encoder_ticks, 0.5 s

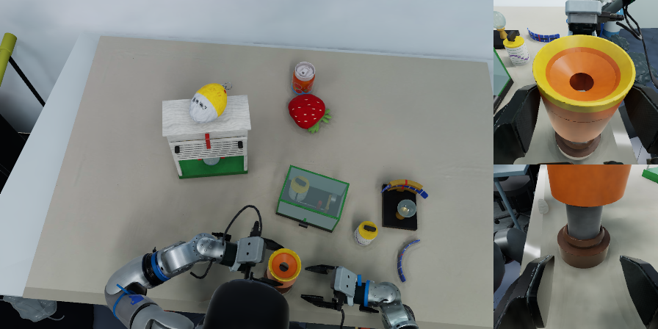R joints 2 -67 25 -6 43 -21 61, 162 -121 53, 15 94 -31, 99 -16 -1, 61. L joints -32 54 -27 -41 -49 39 -33, 176 -49 139, -8 -94 -33, -100 8 1, 67. Camera -34 12 1058, 44 3 -90, 7 -100 1
2070,1281,2337,1977,2533,1807,2746,61,1678,2659,1741,1578,1492,2490,1672,67

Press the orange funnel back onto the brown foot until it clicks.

2070,1281,2337,1977,2533,1807,2746,62,1739,2655,1705,1612,1578,2409,1641,57
